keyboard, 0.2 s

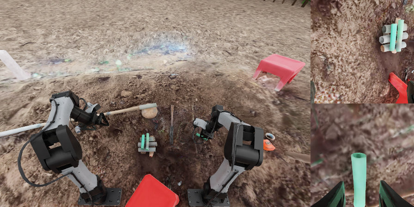R 318 774 425, -19 97 14, 44 -5 90, 39. L -291 634 391, 50 86 6, 86 -50 -3, 96. Camera 835, 1 75 66, 100 -2 0

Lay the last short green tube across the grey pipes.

R> a1 f6 s1 k1 L> x1
